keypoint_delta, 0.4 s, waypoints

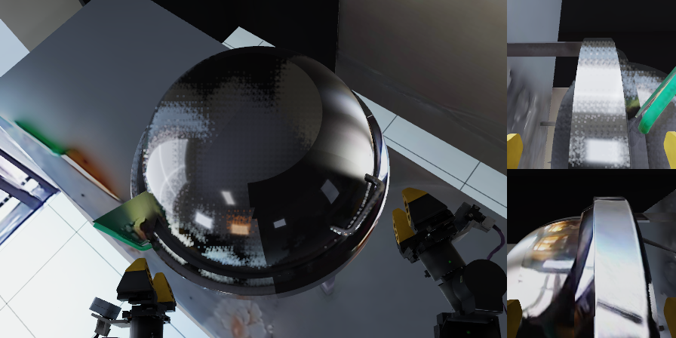R 169 739 273, -41 0 91, 1 100 0, 92. L -294 771 176, -6 4 100, 0 -100 4, 93. Camera 995, -12 89 43, 99 13 0

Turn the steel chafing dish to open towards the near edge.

R515519530485501494482510488 L517499489478501496478492500
